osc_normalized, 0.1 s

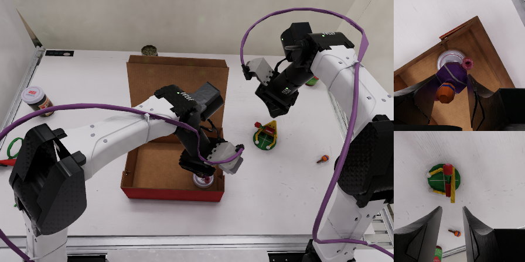R 407 -247 134, 16 24 -96, 87 -49 2, 30. L 240 -45 94, -33 -48 -81, -84 55 1, 42. Camera -1 5 702, 51 -4 -86, -2 -100 4

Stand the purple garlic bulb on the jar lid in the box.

[0.000, 0.000, 0.000, 0.000, 0.000, 0.000, 0.32, -0.003, 0.002, -0.021, -0.002, -0.002, -0.003, 1.00]
